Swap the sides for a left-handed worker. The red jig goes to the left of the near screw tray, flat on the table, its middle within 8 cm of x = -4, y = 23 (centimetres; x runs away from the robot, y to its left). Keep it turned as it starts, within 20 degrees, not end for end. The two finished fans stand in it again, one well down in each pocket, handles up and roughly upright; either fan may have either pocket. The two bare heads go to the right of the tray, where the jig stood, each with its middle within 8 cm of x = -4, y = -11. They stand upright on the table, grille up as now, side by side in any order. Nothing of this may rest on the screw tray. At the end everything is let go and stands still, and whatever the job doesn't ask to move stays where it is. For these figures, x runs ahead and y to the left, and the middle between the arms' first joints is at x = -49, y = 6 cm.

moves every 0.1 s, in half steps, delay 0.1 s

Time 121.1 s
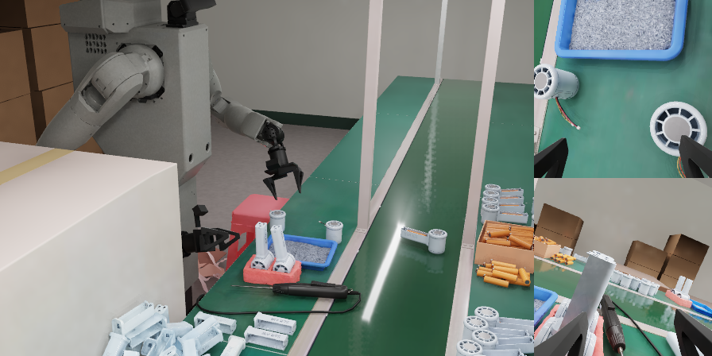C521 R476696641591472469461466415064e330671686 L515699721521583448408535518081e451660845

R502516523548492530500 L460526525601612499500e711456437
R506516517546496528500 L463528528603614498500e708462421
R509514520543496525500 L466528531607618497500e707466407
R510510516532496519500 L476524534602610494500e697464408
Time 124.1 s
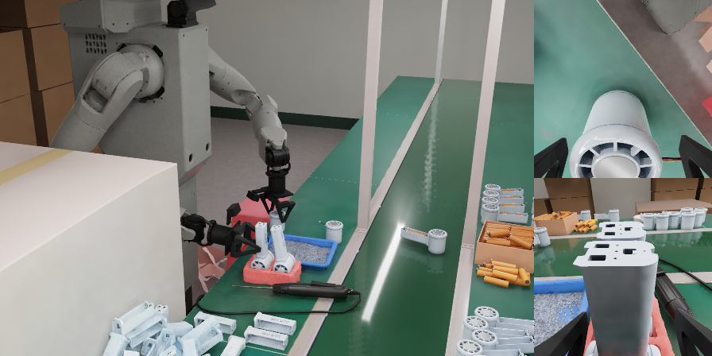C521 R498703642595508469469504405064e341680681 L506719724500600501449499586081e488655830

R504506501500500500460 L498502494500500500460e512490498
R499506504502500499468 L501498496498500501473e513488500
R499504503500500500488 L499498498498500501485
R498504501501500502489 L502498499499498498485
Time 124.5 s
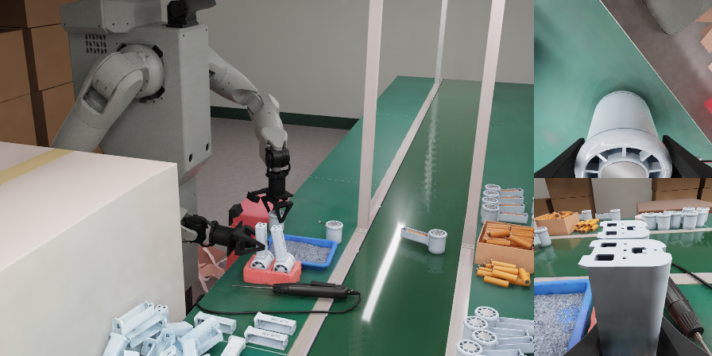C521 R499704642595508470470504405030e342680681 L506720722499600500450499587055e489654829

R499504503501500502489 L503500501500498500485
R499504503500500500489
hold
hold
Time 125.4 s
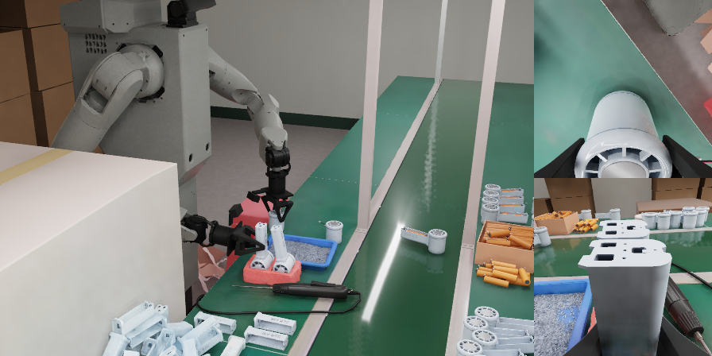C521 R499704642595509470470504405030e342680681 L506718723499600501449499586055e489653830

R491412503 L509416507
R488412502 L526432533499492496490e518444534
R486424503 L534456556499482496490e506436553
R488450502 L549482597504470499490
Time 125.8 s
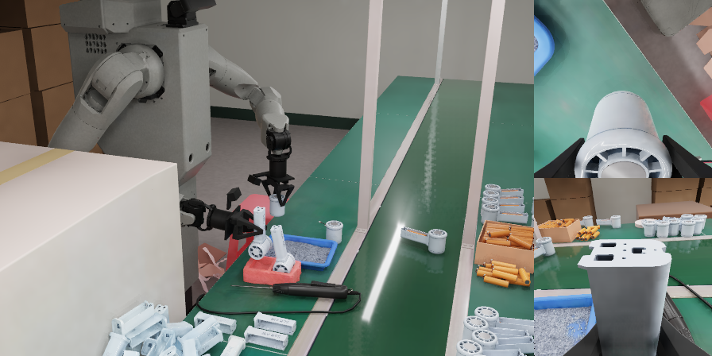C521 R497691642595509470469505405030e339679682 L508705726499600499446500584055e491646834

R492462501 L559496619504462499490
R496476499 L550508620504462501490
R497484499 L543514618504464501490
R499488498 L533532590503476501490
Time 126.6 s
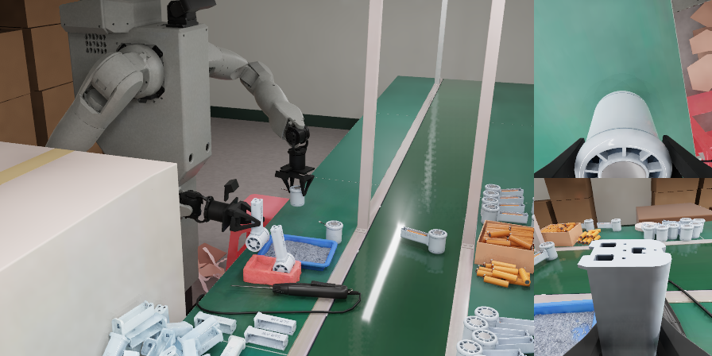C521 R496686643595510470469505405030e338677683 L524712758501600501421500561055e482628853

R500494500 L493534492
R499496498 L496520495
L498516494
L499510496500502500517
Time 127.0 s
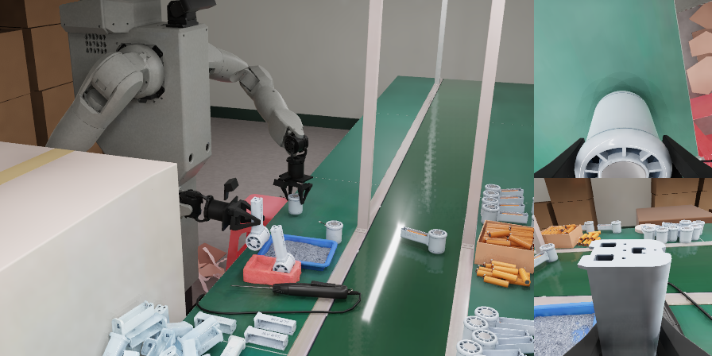C521 R496685643595509470469505405030e338677683 L523719758500600501421500562055e481631852

L496504495500502500517
L496504495500502500514
L495504498
L495504498
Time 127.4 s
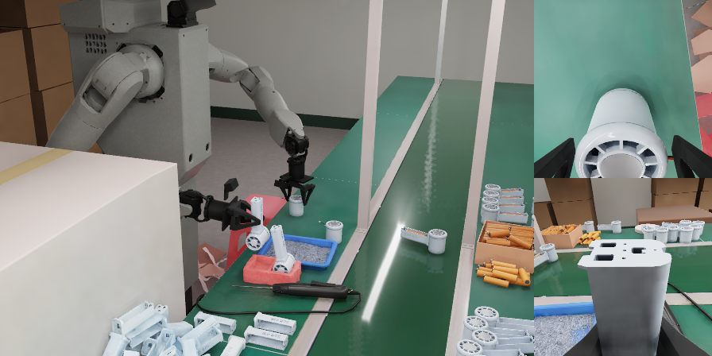C521 R496685643595509470469505405030e338677682 L524719758501600501421500562071e481632852

L495504498
L497502497
hold
hold
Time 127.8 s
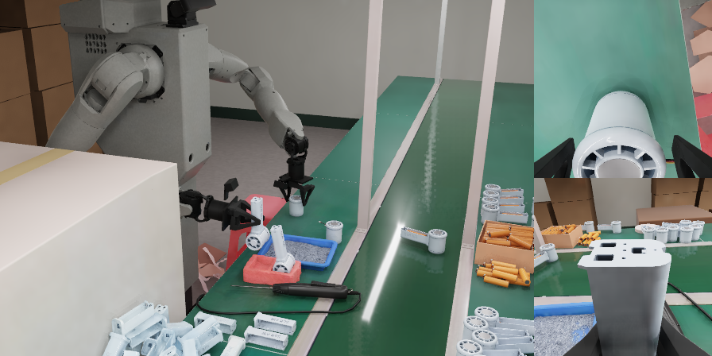C521 R496685643595509470469505405030e338677682 L524719757500600501422500562071e481632852

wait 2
R494500483 L500480500
R490500465500502500490 L500460500
R481500428500506500490 L497430492
R476504407 L504410488
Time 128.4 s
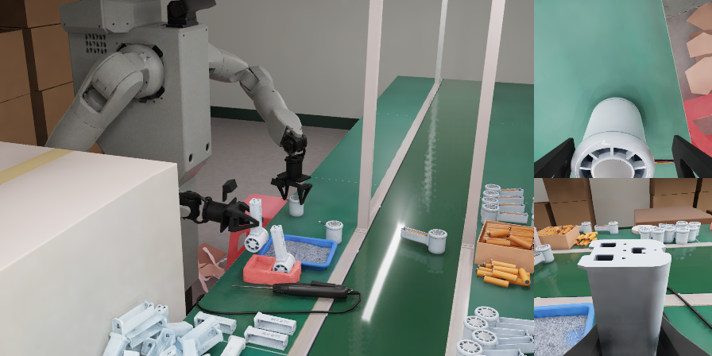C521 R495684638595509469468505405030e337677680 L521716756498600501422498563071e482631852

R476508390500506500490 L497428455500510494500
R479514385499506503490e509510471 L485456427500524494500
R486516399501506502490e516512480 L467486387500538494469
R492516410503506501490 L456496361499546492469
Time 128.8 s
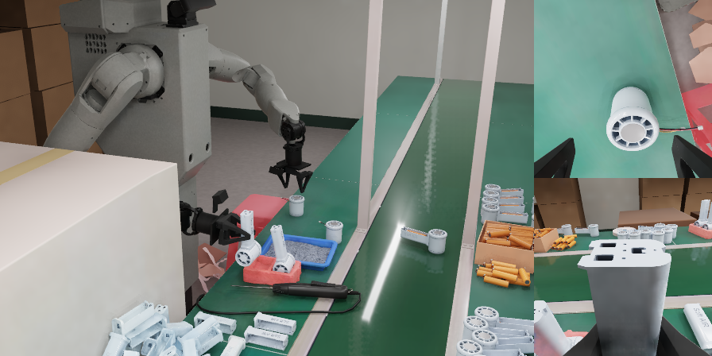C521 R489685615593508465464504407030e337678674 L520704748503600503429500570065e486632848

R496516434 L456500348500548489481e556590387
R495512444500502500490 L456496337500552487500e563584372
R496506459 L455496327500556487500e570576355
R500506475 L449496317502560487500e574568336
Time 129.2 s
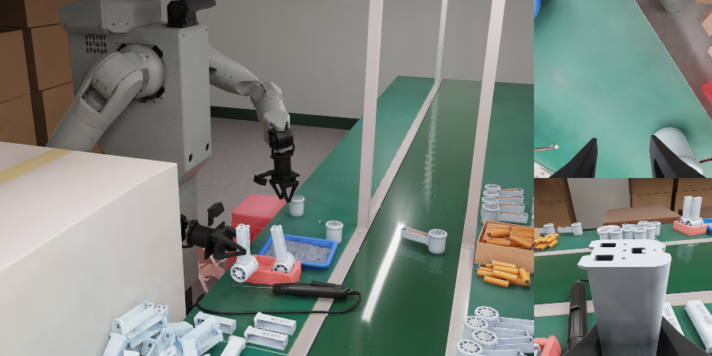C521 R488688602592509462461505408030e339680670 L512705727508600503450501587038e494645833

R500504489 L447496307501564485500e577558321
R500502494e506504506 L446496296502568482500e580546305
Re507504508 L440496286502572482500e579534288
R501502496 L437496276504576482500e577522272
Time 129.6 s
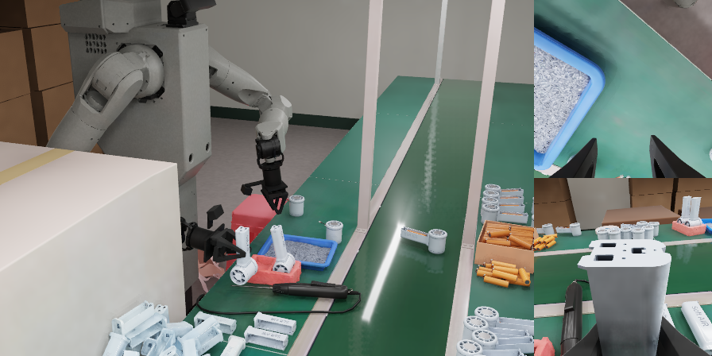C521 R488688600592509463462505408030e340680669 L505706705513599501474502597038e503653813

R501504497 L434496267504580480500e573510259
R499504498 L432498257505584477500e564498245
R499504498 L433500246504578480500e550492235
L432504238504570482500e534490226
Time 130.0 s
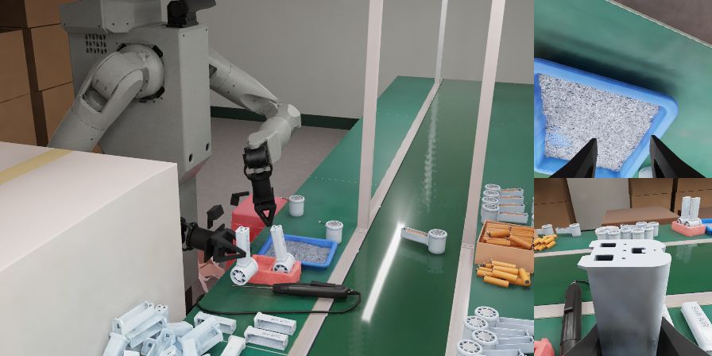C521 R488688599592509462462505408030e340680669 L499708683518598498501502600038e510656791

L437506240503556484500e516488230
L440508243502544487500e499488236
L445508263500536489500e488486259
L450508284501528491500e481484282
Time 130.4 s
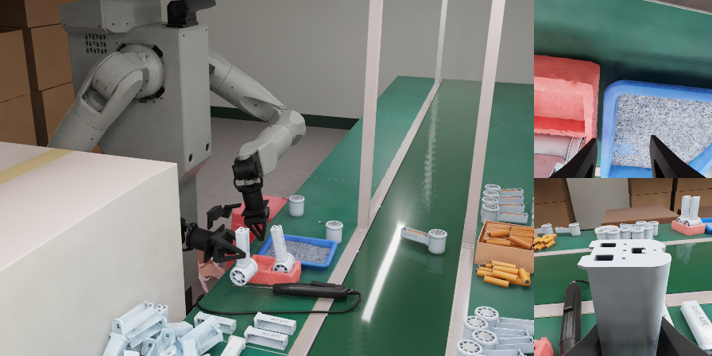C521 R488688599592509462462505408030e340680669 L495709661521598496518500598038e512656768

L458506320500520494500e479482317
L465504356500514494500e480482352
L475498398501510496500e485486397
L484494442499506498500e490490442
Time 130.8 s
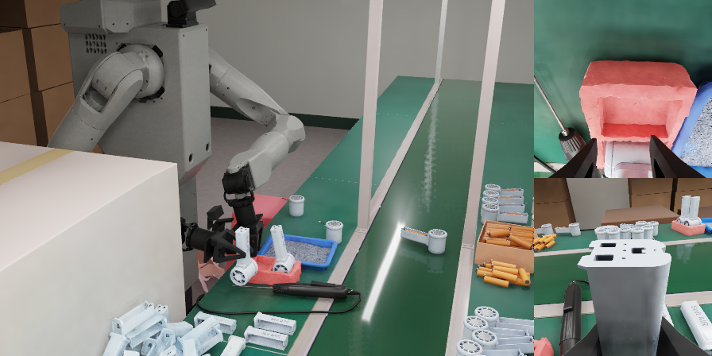C521 R488688599592509462462505408030e340680669 L490711640524597494526499596038e511655748

L495494479
L505502502
L508504506
L506502506
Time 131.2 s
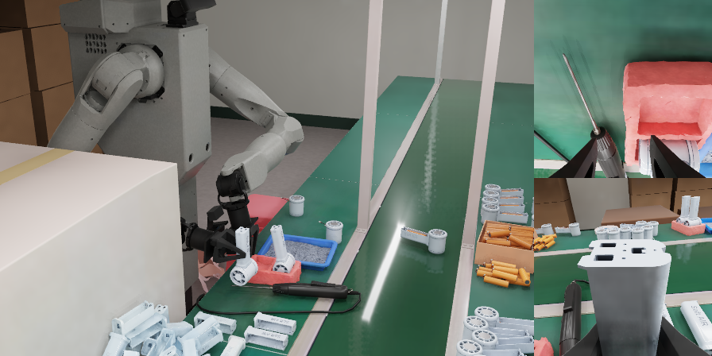C521 R488688599592509462462505408030e340680669 L488710633524597492529500596038e510654740

L506502504
L506500504
L501500502
hold
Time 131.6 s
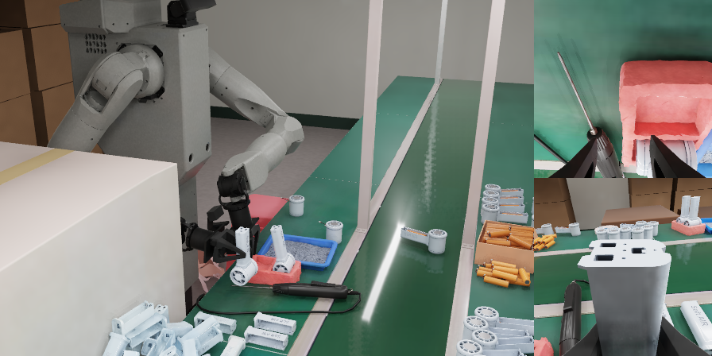C521 R488688599592509462462505408030e340680669 L488710634524597493529500596038e510654741

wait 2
L511518500
L520538504
L525556504
L522564503
L509552501
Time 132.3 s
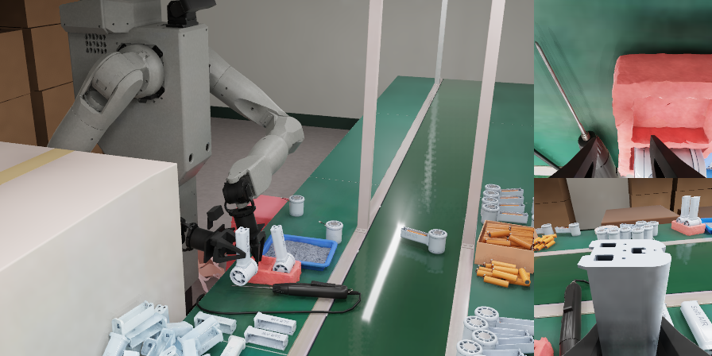C521 R488688599592509462462505408030e340680669 L493717634525597493528500596038e509655742

L500536500
L499514496500502500461e480524505
L498504494497502499461e480524505
L491504499498500501476
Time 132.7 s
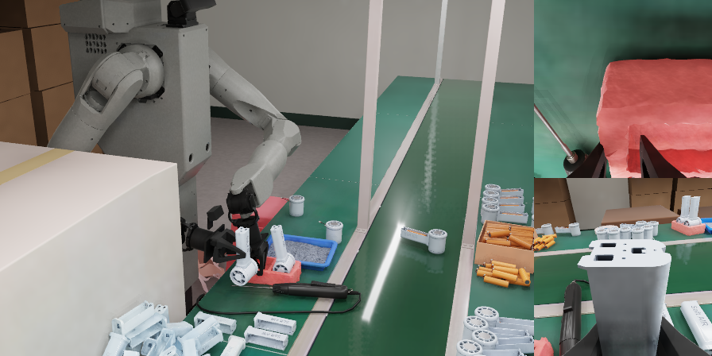C521 R488688599592509462462505408030e340680669 L495722634526596493529499596019e507658743

L491506503501500502486
L492506501501500502486
L492506501501500502486
L492504501
L492504503
L492504501
L494504502
L492486503
L488466502
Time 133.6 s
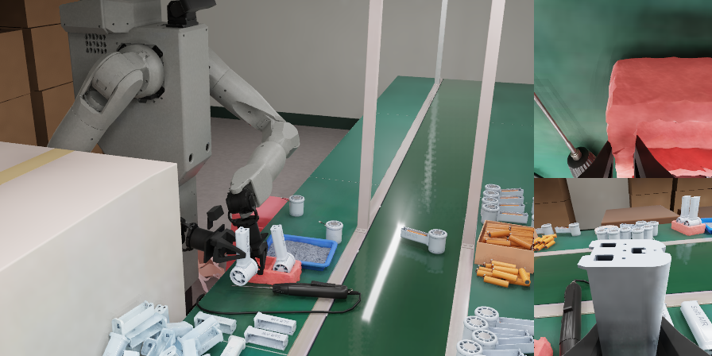C521 R488688599592509462462505408030e340680669 L495722634526596493529500596014e506659743

L487434500
L496410495
L513404508494500496490
L526412525494500494490
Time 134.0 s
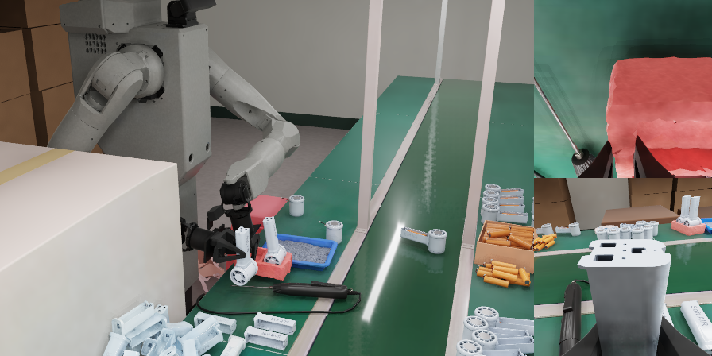C521 R488688599592509462462505408030e340680669 L488714637522597495529498596014e508658745

L534446567498498494490e550458563
L543476599500498494490e551462590
L551484609500498494490
L555482608498498494490
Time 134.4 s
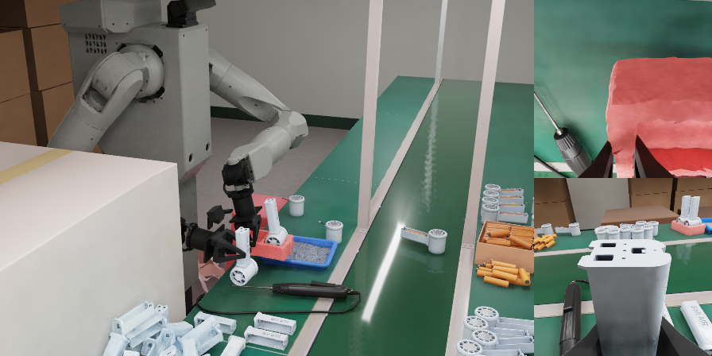C521 R488688599592509462462505408030e340680669 L490707651522597494530499595014e514653756

L550482607496498495490
L546482609496498495490
L545482611498500494490
L546484615498500494490
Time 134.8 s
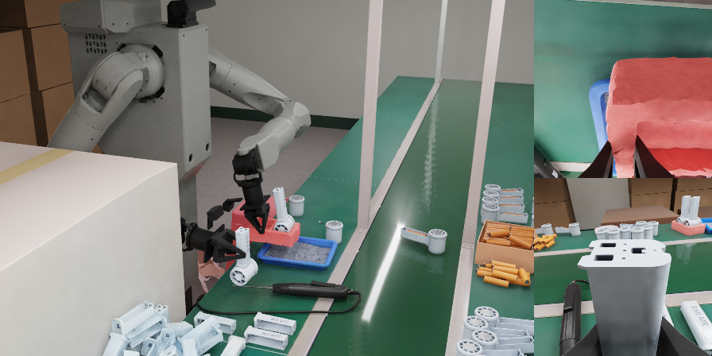C521 R488688599592509462462505408030e340680669 L496707671522597494529500596014e517650778

L548486619498500494490e493464632
L550484620498498494490e482464637
L548484627498498494490e471462641
L548484632e460458647
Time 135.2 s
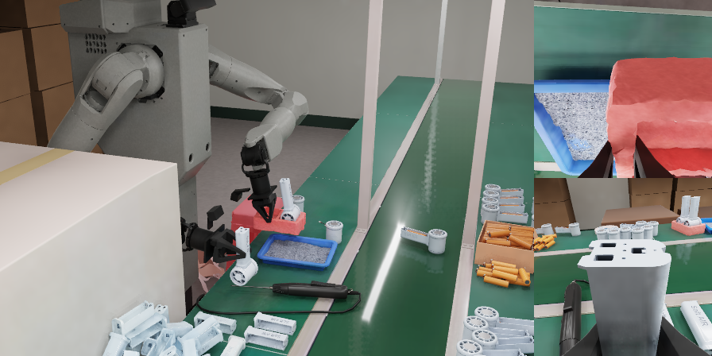C521 R488688599592509462462505408030e340680669 L501707691522597493529500596014e515645800

L545492628e452458642
L546498626500500494490e444458638
L540526603e444478606
L533550577e448496575
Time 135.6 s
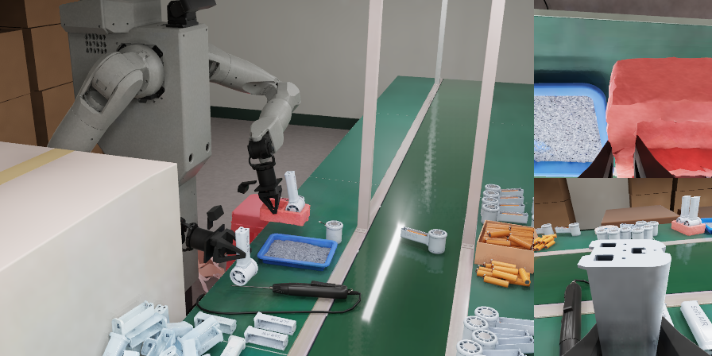C521 R488688599592509462462505408030e340680669 L506708710523597493529500596014e509640819

L520560540
L506558506
L505534485
L518512485496500495490e487522494
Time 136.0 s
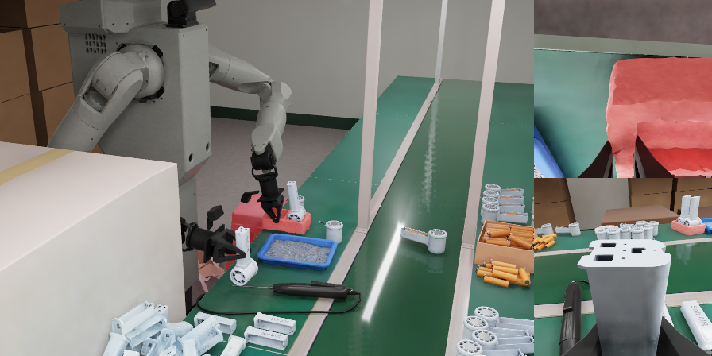C521 R488688599592509462462505408030e340680669 L507721720522597495528498596014e501642828

L521506486496500495490e487520498
L518508490498500494490
L505506496499502498522
L511502496499502496522
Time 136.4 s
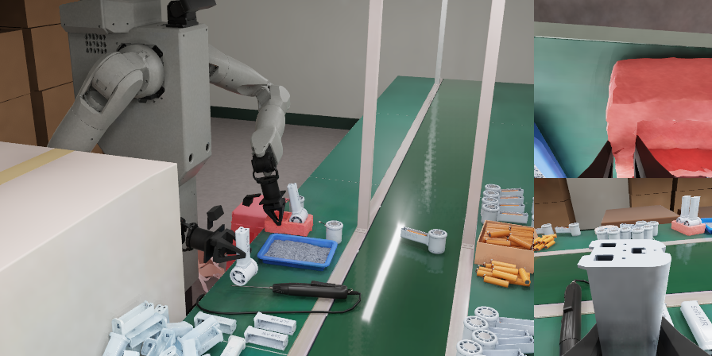C521 R488688599592509462462505408030e340680669 L509722718524597494528499596015e500645827

L509500497499502496518
L507494495
L509494495
L509494495
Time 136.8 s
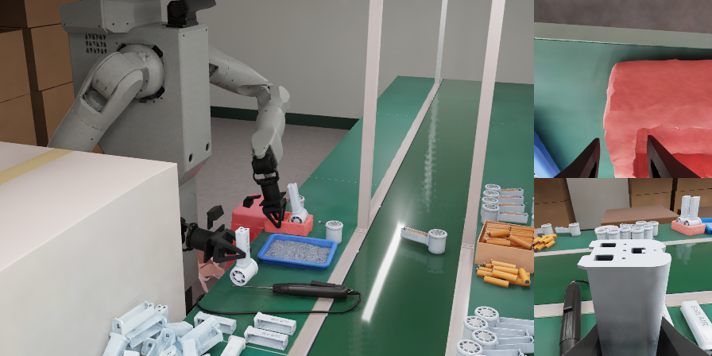C521 R488688599592509462462505408030e340680669 L509723718525597493528499596034e499645827

L509494495
L505496496
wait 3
L496482501
L492464503
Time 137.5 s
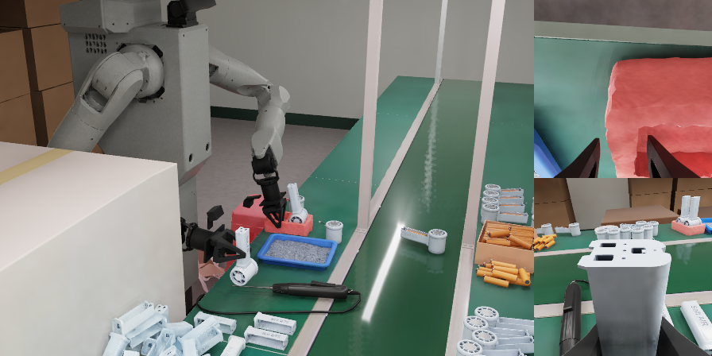C521 R488688599592509462462505408030e340680669 L509723718525597493529499596034e500645827

L480438505
L478420510
L486432532501498502540
L499452551499498504540
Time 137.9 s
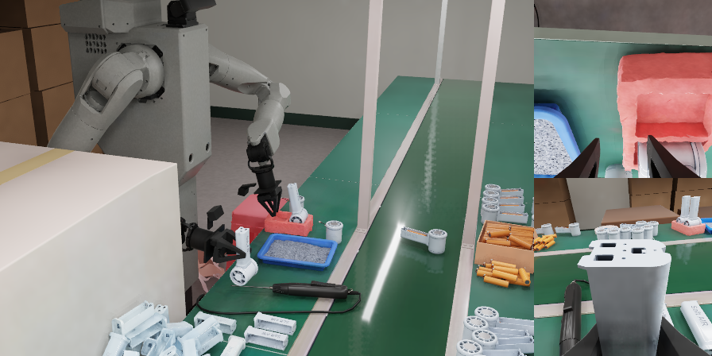C521 R488688599592509462462505408030e340680669 L504711718524597493530500595041e500641830

L517478585503496509533
L528490605507494514514
L544494614508494516505e452432582
L537496576505494509500e463458553
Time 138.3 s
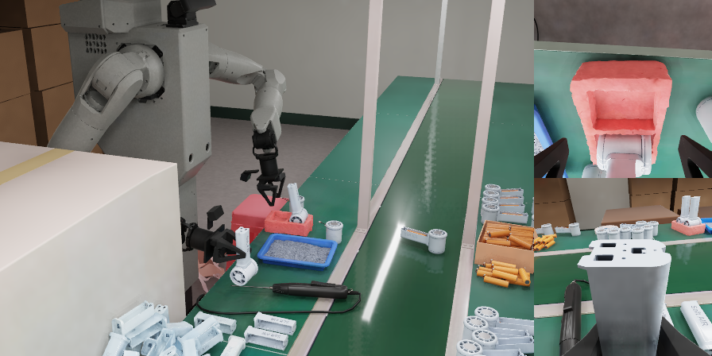C521 R488688599592509462462505408030e340680669 L506706733515599495529501596080e495631842

L541498581506494511500
L530506579505496520500
L550494584505494515500
L565490571506494506500
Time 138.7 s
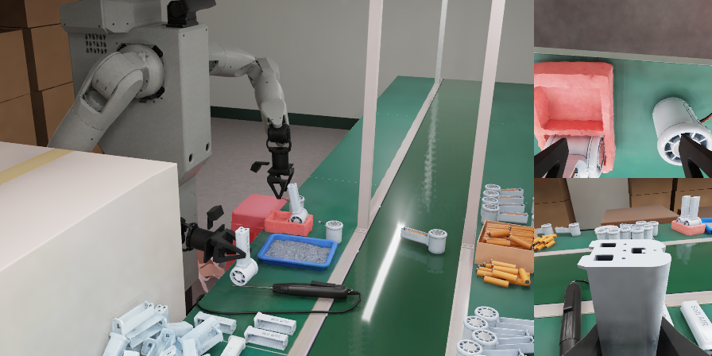C521 R488688599592509462462505408030e340680669 L513706747505600498527501596081e489622851

L549486544503496508500
L530492526502498506500
L521494518501498504500
L512496509
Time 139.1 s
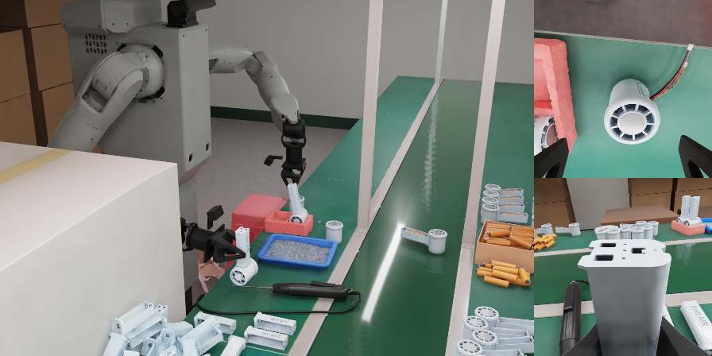C521 R488688599592509462462505408030e340680669 L521705756500600501526499597081e488617854

L506498504
L503498503
L503498503
L503498503
L503498503
hold
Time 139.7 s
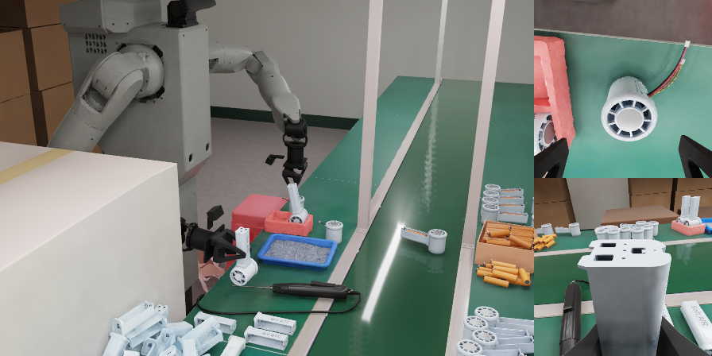C521 R488688599592509462462505408030e340680669 L522704756500600501525499597081e488617854

hold
hold
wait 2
L503514501
L506530504
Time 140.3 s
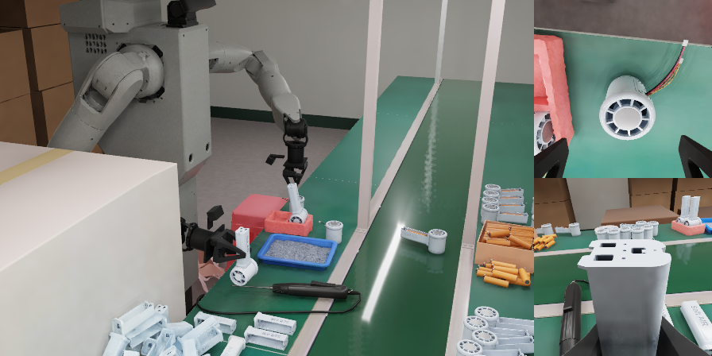C521 R488688599592509462462505408030e340680669 L523704756500600501525499597081e488617854

L505552507
L498568505
L487566500
L488554496
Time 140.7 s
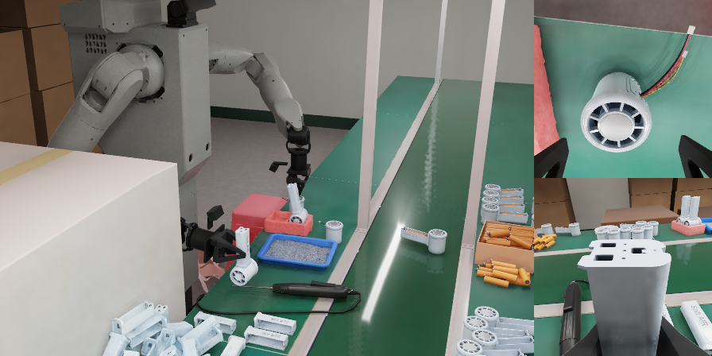C521 R488688599592509462462505408030e340680669 L526713758501600501524499597081e488619853

L494536496
L494526496
L493516498500500500460
L493508498501500502460
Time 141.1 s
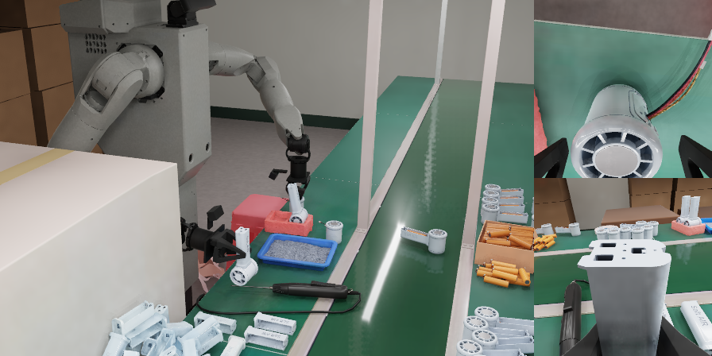C521 R488688599592509462462505408030e340680669 L525719758501600501525499597074e488622852

L493504498501500502473
L496504499500500500485
L496504499500500500485
L496504499500500500485
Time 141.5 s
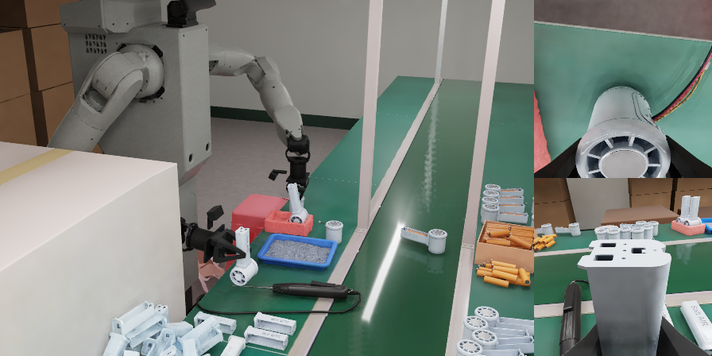C521 R488688599592509462462505408030e340680669 L525719758501600500525499597055e488622852

L496504499
L496504499
L496504499
L496504499
L497482499
L497460499
L496426495
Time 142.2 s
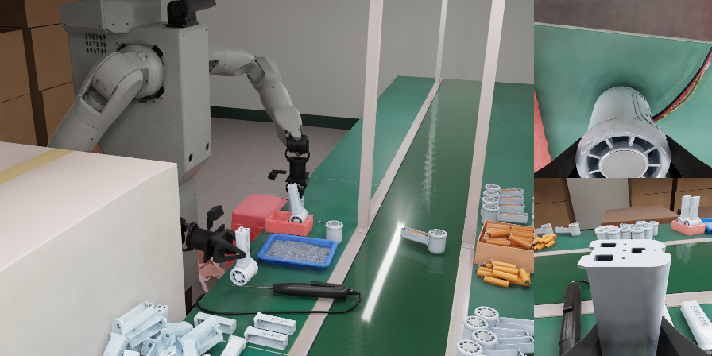C521 R488688599592509462462505408030e340680669 L524718757500600501524499597055e488622852

L502404495
L488418472
L463446454499498496490
L425476424
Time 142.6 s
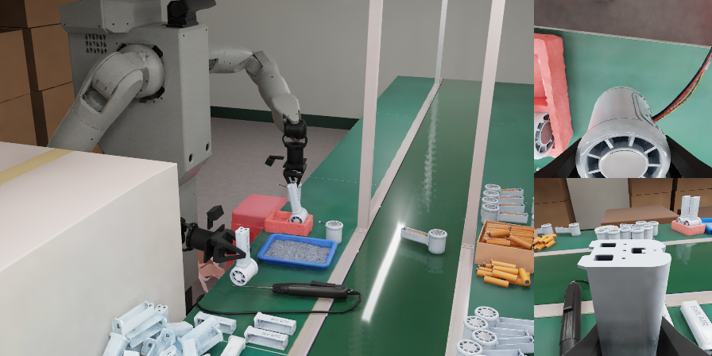C521 R488688599592509462462505408030e340680669 L521704755501600502523498597055e488619853

L399492399499498503490
L401498380499498503490e540592427
L410496368496500501490e544602406
L430496355496498501490e552604382
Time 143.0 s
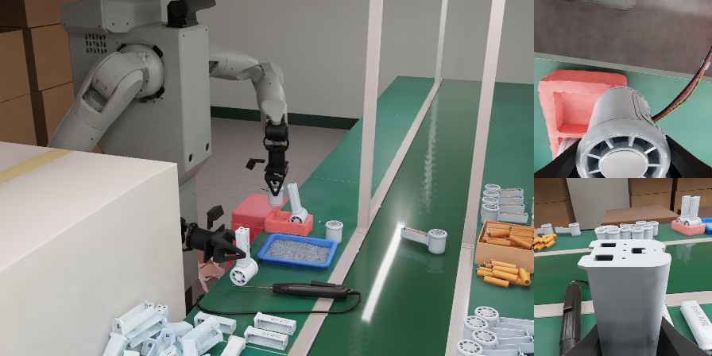C521 R488688599592509462462505408030e340680669 L504703738500600502520498598055e494629844

L442498340496496501490e562602356
L464494318496496499490e573596326
L478492298497494499490e578588299
L486490276497494499490e582576274
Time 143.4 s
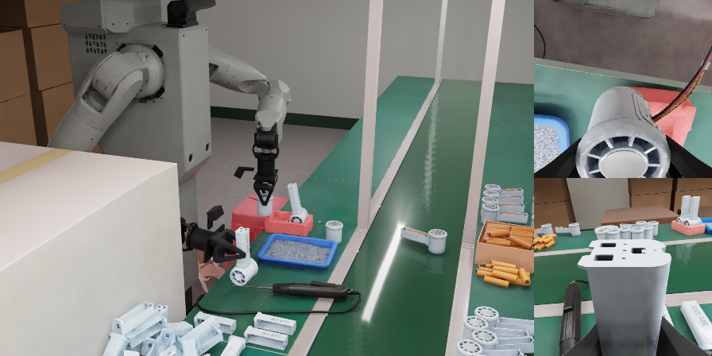C521 R488688599592509462462505408030e340680669 L497704720499600502517499598055e501642827

L489488256497492499490e585562250
L490486239497492499490e582546230
L488486222499492498490e577530211
L489484205499492498490e571514192
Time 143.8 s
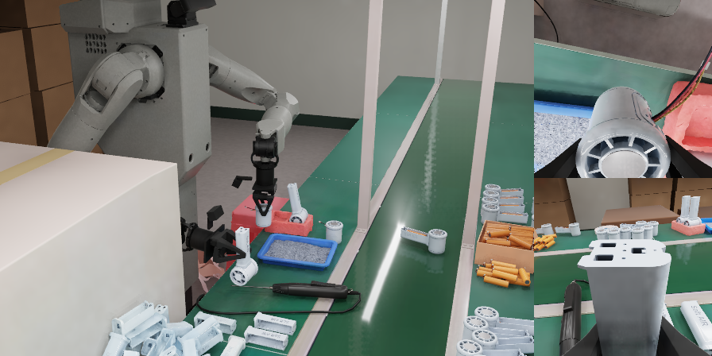C521 R488688599592509462462505408030e340680669 L496705700499600501514499599055e509649807

L489482188499490498490e560500179
L488482185499490498490e549484174
L486482181499490498490e536472172
L487502200499492498490e521470194
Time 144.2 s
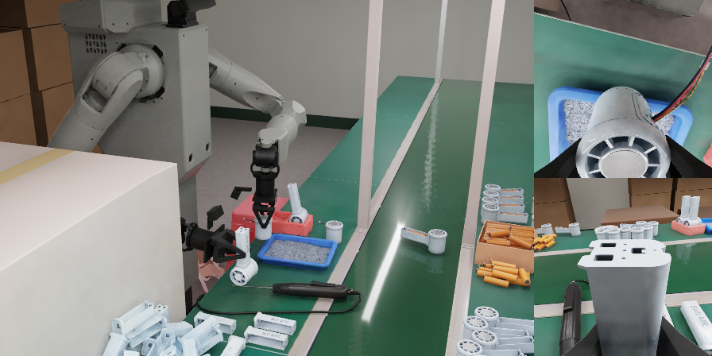C521 R488688599592509462462505408030e340680669 L497706678498600501511499599055e514652785

L486524221499492496490e505472217
L486548266499494496490e492482264
L485570310e482494307
L488570356e478500353
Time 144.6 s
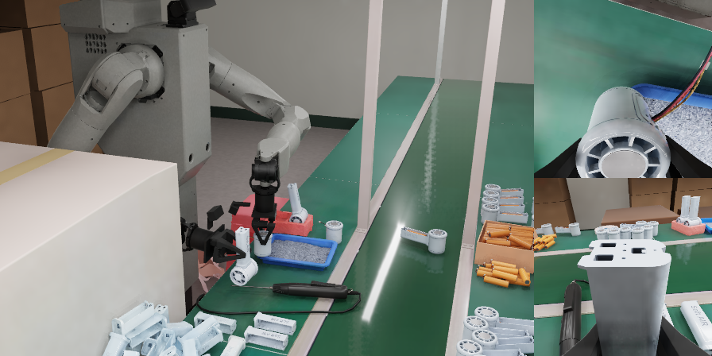C521 R488688599592509462462505408030e340680669 L496710656498600501509499600055e516652763

L490562400e477504398
L493540443e482506441
L499514479
L503504497500500500517
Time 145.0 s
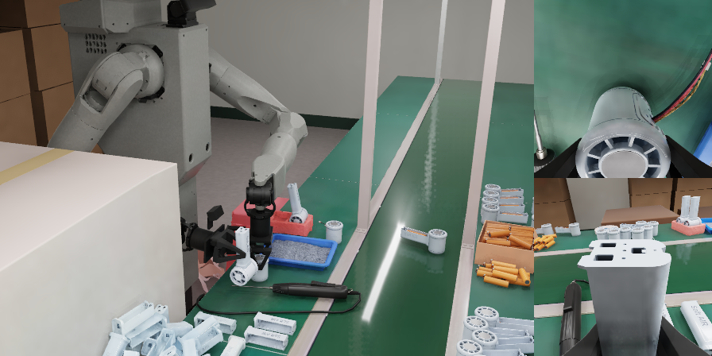C521 R488688599592509462462505408030e340680669 L494719639500600500508500600055e513652746

L508500504502500499517
L505500502502500499513
L504498501
L505498502
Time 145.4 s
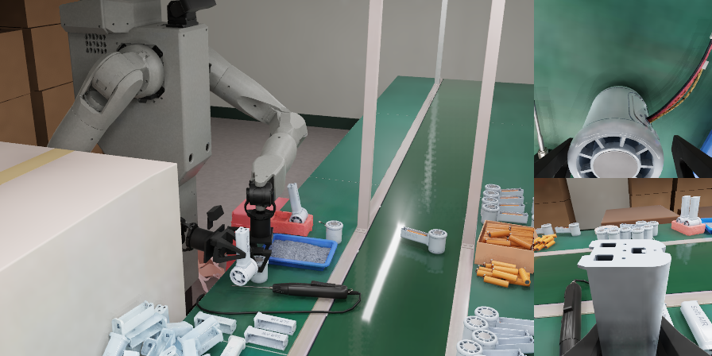C521 R488688599592509462462505408030e340680669 L494719640500600500508500600070e513652746

L505498502
L503498501
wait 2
L502478499
L502460499
L501422497
L506392494
L504368488498506507500
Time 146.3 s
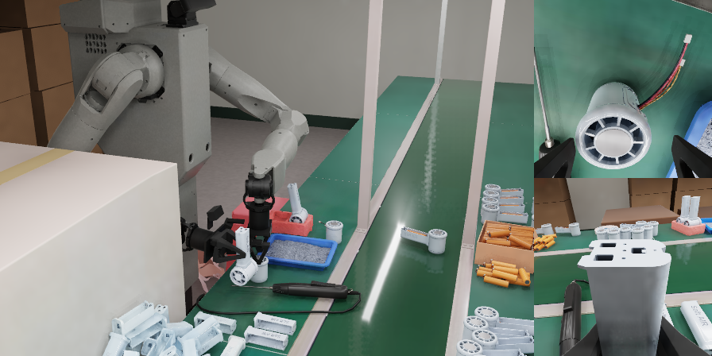C521 R488688599592509462462505408030e340680669 L493711641499600502508498600070e515649746

L501364485499512515500e546416480
L500366481501516516489e545404472
L502358476503516516489e540400463
L499364448501516515494
